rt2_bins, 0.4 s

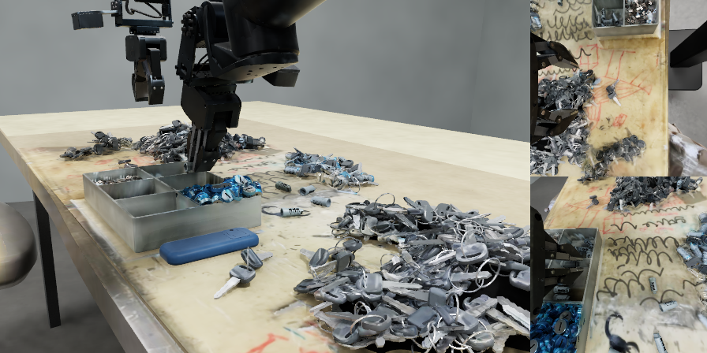R 317 12 67, 1 41 -91, 0 -91 -41, 12. L 341 282 136, 0 -1 -100, 1 100 -1, 68. Camera 6 -637 226, 54 81 -25, 83 -55 1

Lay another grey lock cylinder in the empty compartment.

0 130 128 104 128 128 128 255 128 128 128 128 128 128 88
